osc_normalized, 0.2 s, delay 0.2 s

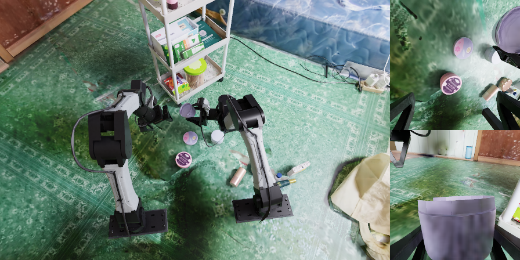R 474 -5 149, 26 96 -12, 96 -26 6, 66. L 396 127 209, 5 -40 -91, 12 -91 40, 97. Camera -114 14 1070, 47 -3 -88, -11 -99 -2

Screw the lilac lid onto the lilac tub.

[0.043, -0.127, 0.005, 0.001, 0.003, -0.063, 0.49, -0.005, -0.094, -0.103, 0.091, 0.065, 0.077, -1.00]
